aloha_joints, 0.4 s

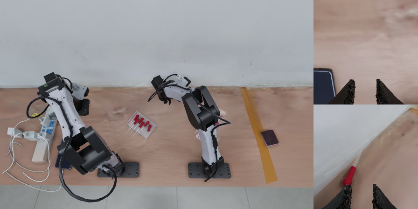R joints 32 124 84 -42 62 77, 430 -131 74, 52 -73 -46, -80 -60 6, 25. L joints 37 84 79 -78 6 36, 227 370 179, 17 0 -99, 0 -100 0, 25. Camera -105 28 859, 48 1 -88, 1 -100 -1
[0.647, 1.460, 1.383, -1.355, 0.109, 0.629, 0.27, 0.556, 2.158, 1.458, -0.725, 1.088, 1.348, 0.26]

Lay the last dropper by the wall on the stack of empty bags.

[0.647, 1.460, 1.383, -1.355, 0.109, 0.629, 0.26, 0.522, 2.234, 1.513, -0.620, 1.108, 1.283, 0.27]
